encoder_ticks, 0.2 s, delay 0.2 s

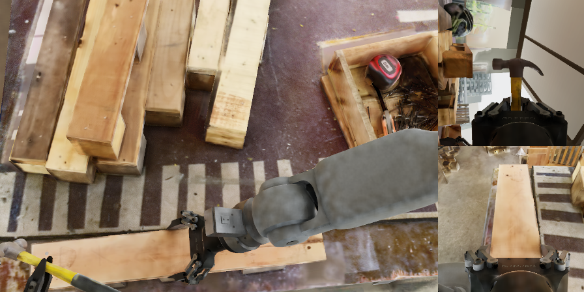R joints 18 64 -95 116 71 -19 5, 271 123 68, 0 67 -74, 100 0 0, 87. L joints 134 -63 -48 -107 -104 22 67, 243 299 234, 85 -39 36, -33 14 93, 18. Camera 98 44 979, 39 -4 -92, -10 -99 0
2252,2773,970,3371,2855,1835,2110,87,3568,1334,1506,829,860,2302,2816,18

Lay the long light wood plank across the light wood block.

2253,2770,968,3370,2854,1840,2103,102,3617,1335,1464,759,785,2303,2659,0
